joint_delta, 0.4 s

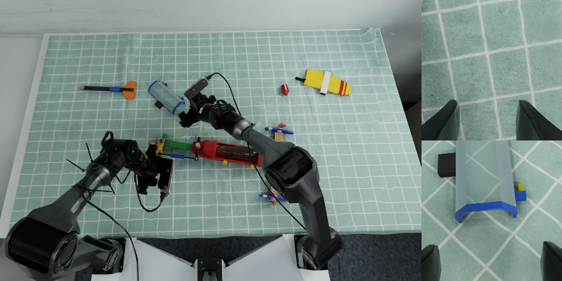R joints 37 127 -92 20 16 -24, 453 68 60, 48 49 -73, 69 -72 -3, 67. L joints -20 86 -48 -19 54 90, 217 157 75, -5 -21 -98, -99 16 1, 37. Camera 6 0 928, 36 -1 -93, -2 -100 0

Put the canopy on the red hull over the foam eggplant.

R510534473492471475501 L500500500500500500501
